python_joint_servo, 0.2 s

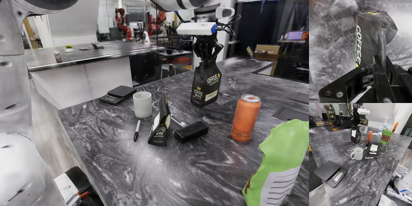R joints -7 12 0 -89 0 112 -2, 672 -86 216, 19 -2 -98, 12 99 1, 10. Camera 27 -371 386, 66 60 -46, 66 -75 -3
arm.servo_j([-0.126, 0.209, -0.006, -1.555, 0.008, 1.961, -0.027])
arm.gripper.move(0.010)

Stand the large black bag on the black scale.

arm.servo_j([-0.126, 0.218, -0.007, -1.501, 0.005, 1.898, -0.029])
arm.gripper.move(0.000)
